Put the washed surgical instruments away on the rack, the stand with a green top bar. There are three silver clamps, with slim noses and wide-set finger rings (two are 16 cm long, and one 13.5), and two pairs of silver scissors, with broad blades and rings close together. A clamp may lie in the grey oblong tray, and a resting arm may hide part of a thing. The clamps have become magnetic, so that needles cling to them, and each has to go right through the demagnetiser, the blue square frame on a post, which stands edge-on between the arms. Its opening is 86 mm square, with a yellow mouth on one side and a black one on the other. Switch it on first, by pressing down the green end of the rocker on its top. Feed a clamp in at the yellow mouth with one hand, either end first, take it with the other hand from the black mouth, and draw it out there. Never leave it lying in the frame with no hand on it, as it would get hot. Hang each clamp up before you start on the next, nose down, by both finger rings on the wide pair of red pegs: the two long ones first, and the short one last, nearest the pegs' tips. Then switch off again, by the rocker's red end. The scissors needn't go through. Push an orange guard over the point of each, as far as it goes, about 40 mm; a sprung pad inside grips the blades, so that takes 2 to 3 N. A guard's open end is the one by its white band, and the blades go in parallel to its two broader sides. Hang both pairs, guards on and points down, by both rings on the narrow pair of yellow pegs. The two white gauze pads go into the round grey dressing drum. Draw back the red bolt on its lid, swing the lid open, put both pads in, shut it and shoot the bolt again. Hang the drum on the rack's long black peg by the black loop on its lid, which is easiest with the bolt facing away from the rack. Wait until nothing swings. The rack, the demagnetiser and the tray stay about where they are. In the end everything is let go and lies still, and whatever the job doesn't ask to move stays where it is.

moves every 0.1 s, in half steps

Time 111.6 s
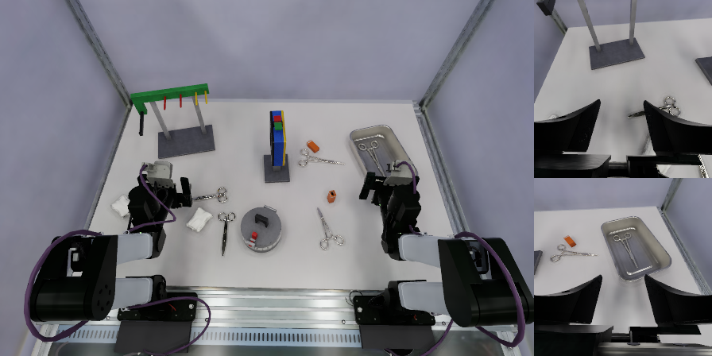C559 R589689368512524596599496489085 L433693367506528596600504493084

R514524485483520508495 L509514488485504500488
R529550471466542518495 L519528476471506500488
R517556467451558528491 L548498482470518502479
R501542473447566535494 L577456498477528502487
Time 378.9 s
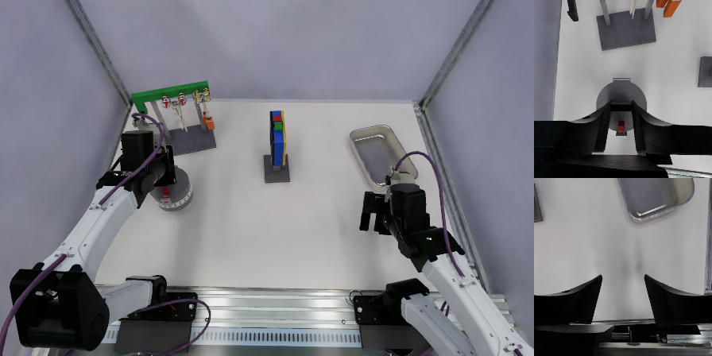C559 R581688338505571570600500493084 L429676366491568572599502511036

L397468582513474499490
L405466582512476501490
L434464588514486502490
L460462593514496502490
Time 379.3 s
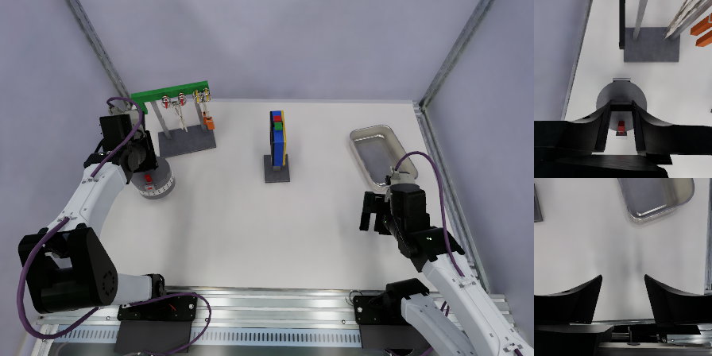C559 R581688338505571570600500493084 L414675376481569569597502525036

L478460589514500502490
L485460583515502500490
L490458574515502500490
L488458567512502501490
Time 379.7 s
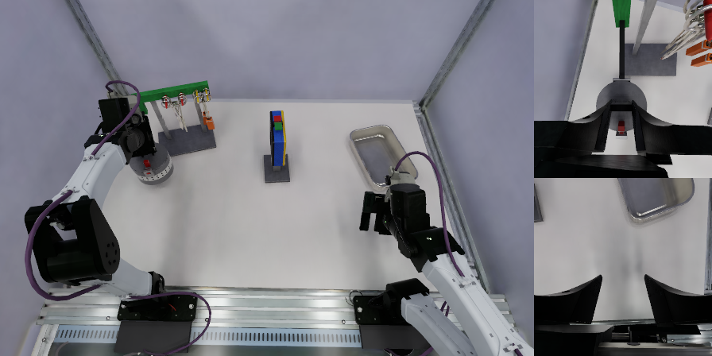C559 R581688338505571570600500493084 L412673387481568571597502524036

L488458559512500501490
L489462549512500501490
L495472528510500501490
L496478514508500500490
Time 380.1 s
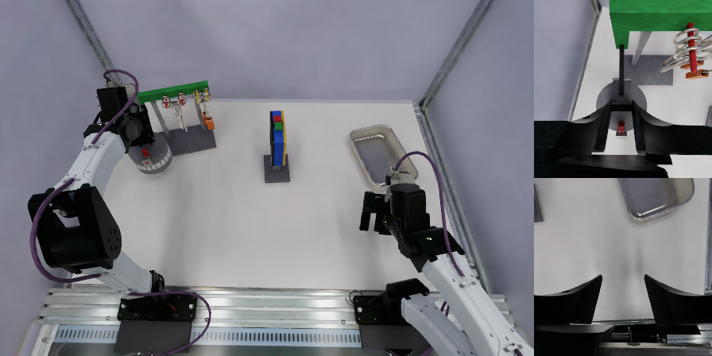C559 R581688338505571570600500493084 L411670394481566573597502524036

L498480508506500500490
L498480508506500500490
L500480508506500500490
L499480510506502500490
L500482508506502500490
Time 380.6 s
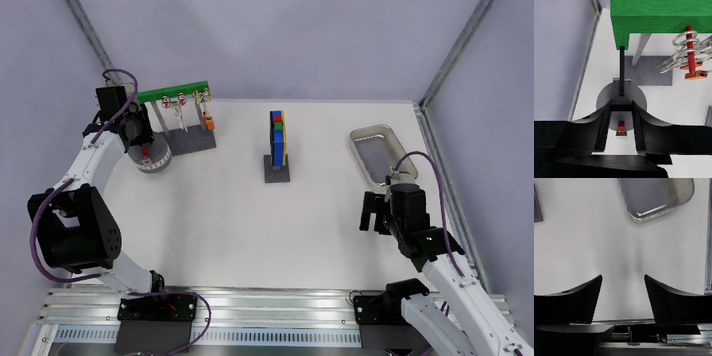C559 R581688338505571570600500493084 L411669394481566573597501524036

L500486506
L501492504
L501494502
L499494502
L499494502
L499494502
L499494502
L499494502
L499494502
L499494502
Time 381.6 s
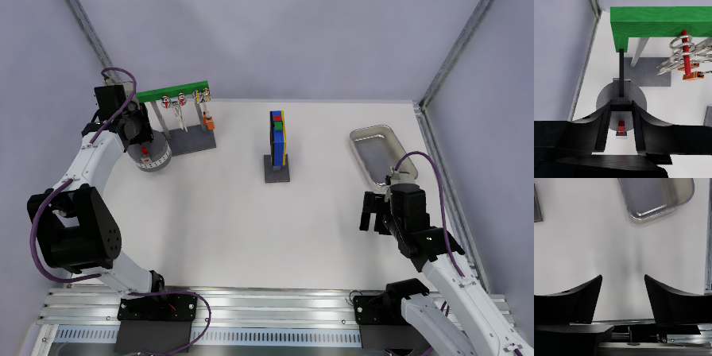C559 R581688338505571570600500493084 L411669395482565574597501524036

L499494502
L500496500
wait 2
L494494521504498501490
L490490545
L487492556506498500490
